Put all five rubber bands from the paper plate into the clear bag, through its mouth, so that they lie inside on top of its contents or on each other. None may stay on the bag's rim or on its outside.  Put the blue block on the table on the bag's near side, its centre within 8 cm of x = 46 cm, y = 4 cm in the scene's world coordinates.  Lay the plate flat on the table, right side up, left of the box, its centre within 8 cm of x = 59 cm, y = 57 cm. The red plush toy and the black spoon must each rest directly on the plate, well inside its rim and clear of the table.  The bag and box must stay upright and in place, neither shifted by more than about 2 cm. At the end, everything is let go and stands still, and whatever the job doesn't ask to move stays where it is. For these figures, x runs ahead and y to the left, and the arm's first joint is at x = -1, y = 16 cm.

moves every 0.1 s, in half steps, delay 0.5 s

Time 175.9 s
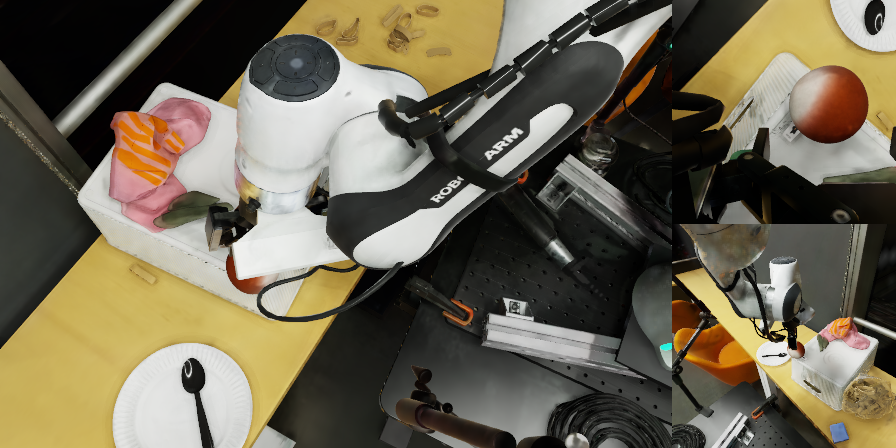C566 R477669317481598496406481471087e582536320

R496502501
R496502501
R498502501
R498504500
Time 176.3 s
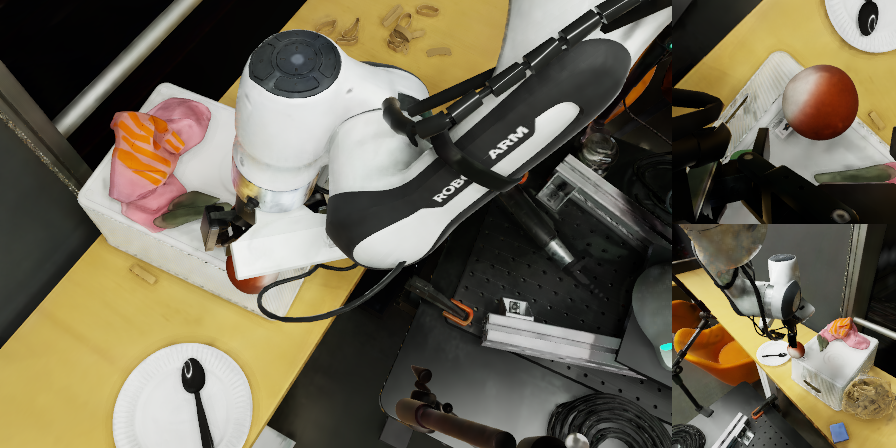C566 R476667317480598496407479469087e583535320

R498504500
R499504498
R499504498
R499504498
R498504500
R490528498
R484552496
R480570497
R476578498
R477560501
R477552501
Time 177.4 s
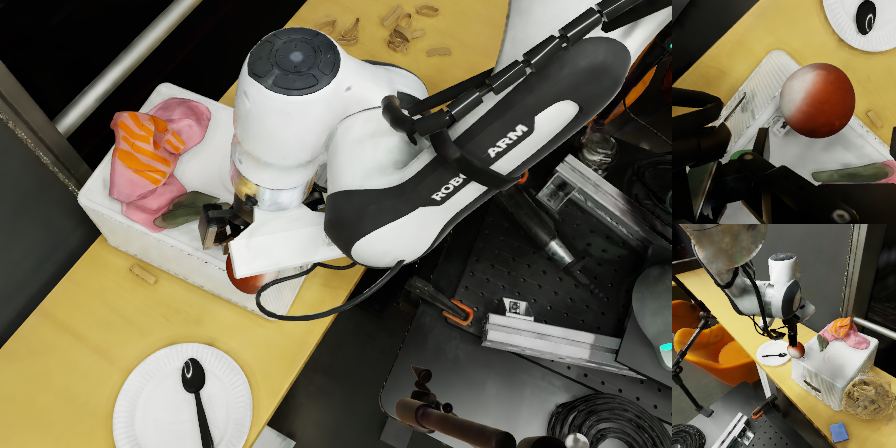C566 R475667317479598496407479469087e582535320

R479542503505504503500
R481536504505504503500
R485528503505504503500
R485524503505504503500
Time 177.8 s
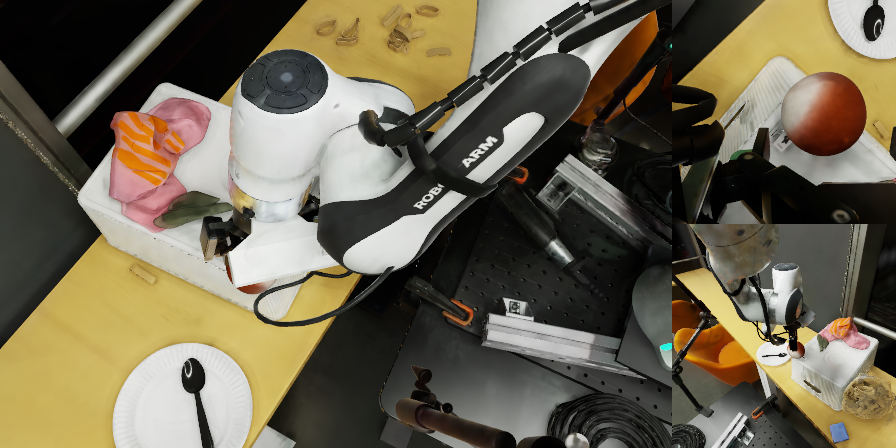C566 R474675316481598494407480469087e577539322

R486522505505502503500
R486522505505502503500
R488522505505502503500
R489524503505504505500
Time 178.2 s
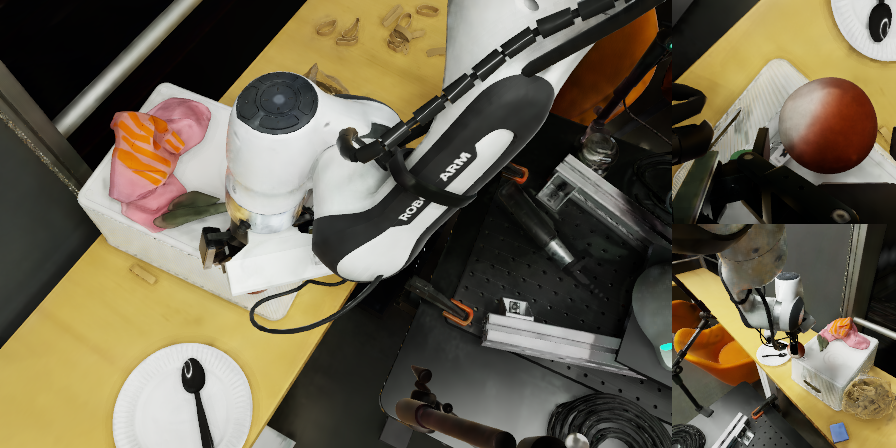C566 R473682315482598494407481469087e573544324

R489524503505504505500
R491518502505502503483
R493512502505502503483
R493504504505502503486
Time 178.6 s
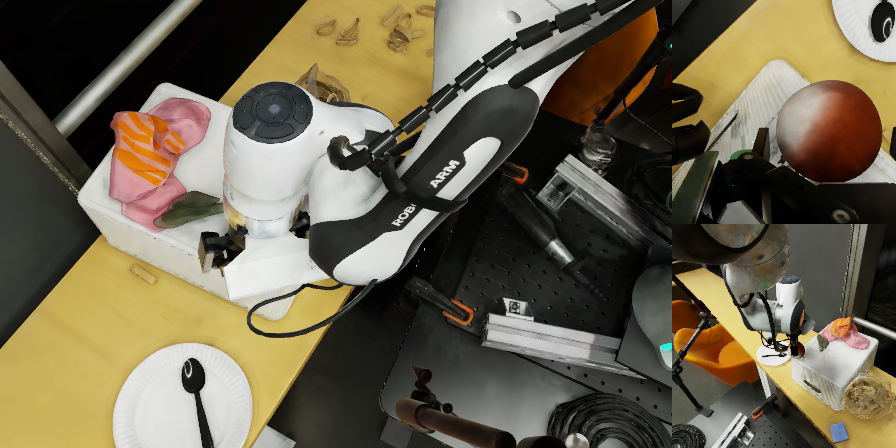C566 R472685315482598494407481469087e570546324

R493502504505502503500
R495502505505502503500
R495504505505502503500
R497504503
